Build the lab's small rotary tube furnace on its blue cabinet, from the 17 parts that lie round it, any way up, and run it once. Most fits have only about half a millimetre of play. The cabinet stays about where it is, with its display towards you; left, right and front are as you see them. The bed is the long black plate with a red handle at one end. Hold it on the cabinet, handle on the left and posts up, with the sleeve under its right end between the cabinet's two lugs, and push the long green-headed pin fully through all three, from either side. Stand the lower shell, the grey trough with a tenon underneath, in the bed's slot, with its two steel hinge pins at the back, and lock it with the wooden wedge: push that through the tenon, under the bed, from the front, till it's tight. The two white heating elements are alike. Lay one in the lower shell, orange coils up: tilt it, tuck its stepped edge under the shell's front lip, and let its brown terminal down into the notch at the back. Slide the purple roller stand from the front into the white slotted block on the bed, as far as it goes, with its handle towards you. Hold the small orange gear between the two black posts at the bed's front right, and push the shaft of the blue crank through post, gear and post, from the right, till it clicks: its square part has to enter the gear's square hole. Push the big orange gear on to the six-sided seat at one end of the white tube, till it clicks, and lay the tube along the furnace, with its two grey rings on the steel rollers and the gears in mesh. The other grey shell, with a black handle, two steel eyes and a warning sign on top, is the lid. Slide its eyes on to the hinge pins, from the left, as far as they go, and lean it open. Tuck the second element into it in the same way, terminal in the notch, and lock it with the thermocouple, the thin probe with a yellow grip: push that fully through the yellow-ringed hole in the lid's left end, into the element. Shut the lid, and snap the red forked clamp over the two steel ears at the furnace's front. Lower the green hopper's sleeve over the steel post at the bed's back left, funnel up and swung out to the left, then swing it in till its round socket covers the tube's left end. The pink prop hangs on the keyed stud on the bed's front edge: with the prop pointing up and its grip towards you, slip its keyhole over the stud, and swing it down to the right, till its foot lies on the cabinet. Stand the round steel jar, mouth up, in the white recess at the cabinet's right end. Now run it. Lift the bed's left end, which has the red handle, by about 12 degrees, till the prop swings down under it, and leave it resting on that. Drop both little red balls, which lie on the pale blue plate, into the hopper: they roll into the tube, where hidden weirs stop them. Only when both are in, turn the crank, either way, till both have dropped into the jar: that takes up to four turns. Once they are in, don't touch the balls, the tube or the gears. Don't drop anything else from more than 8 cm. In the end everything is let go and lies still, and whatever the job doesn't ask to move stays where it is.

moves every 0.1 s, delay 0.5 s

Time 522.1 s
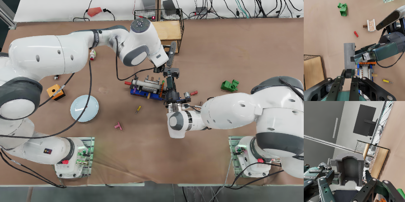C570 R522708367494491599528596510081e586611280 L513699370526596508476515404016e401601302

R512499486499504500500
R511499487499504500500
R511499489499504500500
R512499492499504500500
